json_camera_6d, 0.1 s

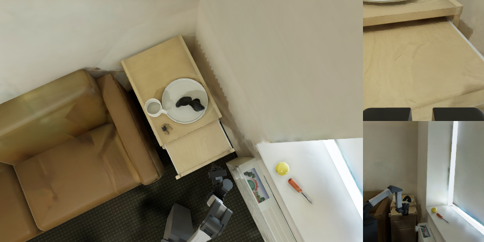R 183 253 1533, -14 -83 53, 99 -16 1, 0. Camera 1503, 0 -12 -99
{"arm": {"position": [0.183, 0.253, 1.533], "rotation": [-0.081, -0.528, -0.845, 0.986, -0.165, 0.008], "gripper": 0.000}}

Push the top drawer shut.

{"arm": {"position": [0.165, 0.218, 1.538], "rotation": [-0.063, -0.518, -0.853, 0.984, -0.174, 0.033], "gripper": 0.000}}
